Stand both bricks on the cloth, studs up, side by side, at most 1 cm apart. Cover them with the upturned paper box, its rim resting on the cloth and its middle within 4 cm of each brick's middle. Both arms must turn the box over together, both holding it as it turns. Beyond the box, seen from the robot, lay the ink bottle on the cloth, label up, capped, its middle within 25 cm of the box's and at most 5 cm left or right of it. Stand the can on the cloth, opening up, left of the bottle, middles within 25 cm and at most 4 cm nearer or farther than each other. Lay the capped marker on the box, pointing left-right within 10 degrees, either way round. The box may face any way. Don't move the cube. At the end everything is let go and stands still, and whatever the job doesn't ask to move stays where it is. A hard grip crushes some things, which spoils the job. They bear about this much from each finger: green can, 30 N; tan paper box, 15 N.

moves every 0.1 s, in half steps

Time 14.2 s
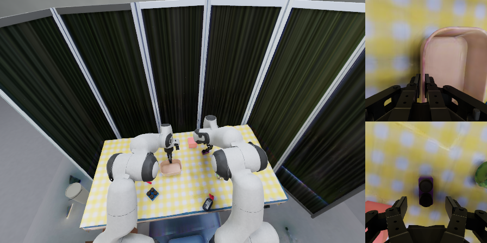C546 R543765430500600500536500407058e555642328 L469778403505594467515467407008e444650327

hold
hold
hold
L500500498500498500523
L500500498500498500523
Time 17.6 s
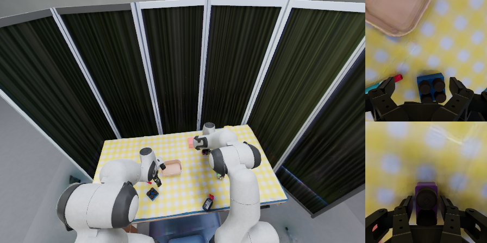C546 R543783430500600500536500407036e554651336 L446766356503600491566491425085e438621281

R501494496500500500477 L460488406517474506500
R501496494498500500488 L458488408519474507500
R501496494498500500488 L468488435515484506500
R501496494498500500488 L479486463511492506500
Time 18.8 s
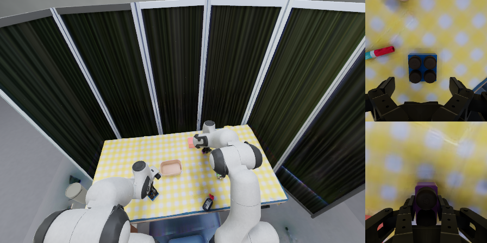C546 R543778430500600499536499407030e554648334 L440765343500600500575500433085e437619265

R500432498
R501446496
R501466494
R501476492
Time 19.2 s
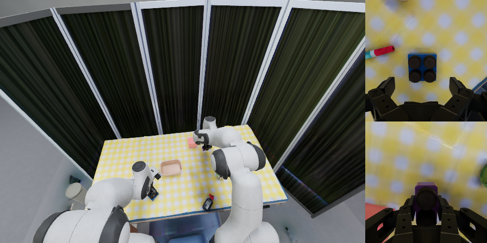C546 R543769431500600500536500407030e555644330 L440765343500600500575500433085e437619264

R501484492
R501484492
R499482492
R499480492
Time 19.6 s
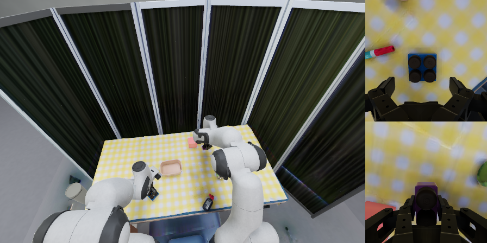C546 R543766430500600499536499407030e555643329 L440765343500600500575500433085e437619264

R499480492
R501484492
R501490492
R501496492
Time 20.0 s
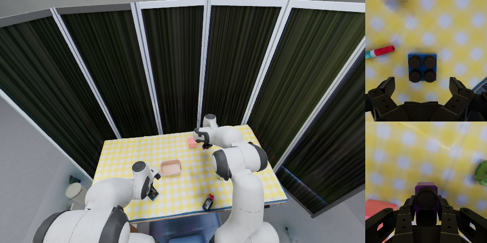C546 R543764430500600500536499407030e555642328 L440765343500600500575500433085e437619264

R501500492
R501500492
R501500492
R501500494
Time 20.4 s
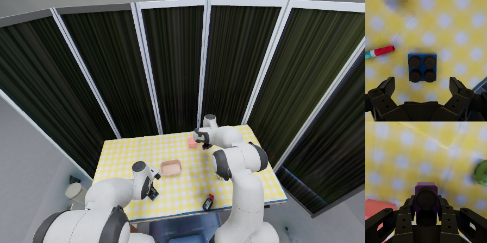C546 R543764430500600499536499407030e555642328 L440765343500600500575500434085e437619264

hold
hold
hold
hold
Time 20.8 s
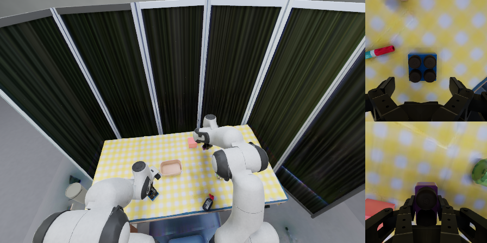C546 R543764429500600499536499407030e555641327 L440765343500600500575500434085e437619264

R499502504
hold
hold
hold
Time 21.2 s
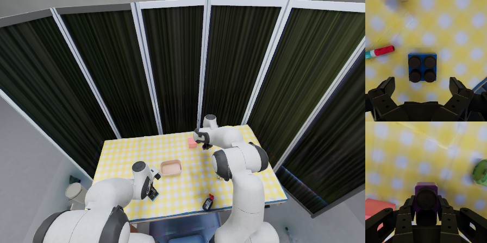C546 R543764429500600500536499407030e555641327 L440765343500600500575500434085e437619264

R486502484500490500490
R472504464500480500490
R457504442500468500490
R447502425500458500490
